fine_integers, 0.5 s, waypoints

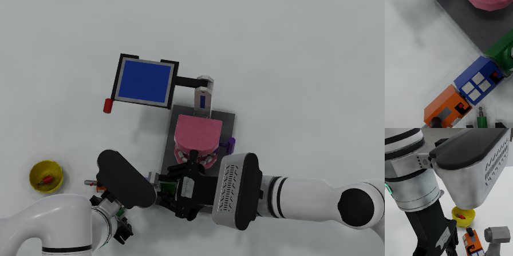R 309 69 119, 18 82 -54, 98 -18 6, 16. L 277 152 31, 27 -2 -96, -64 -75 -17, 22. Camera 91 13 1029, 33 1 -94, 3 -100 0
30870,6904,11886,-17797,-15338,-10221,1567,27674,15228,3054,-28334,10810,-4055,2240

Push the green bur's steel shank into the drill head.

30892,6898,11891,-17793,-15344,-10221,0,27966,15199,1530,-28339,10804,-4053,0
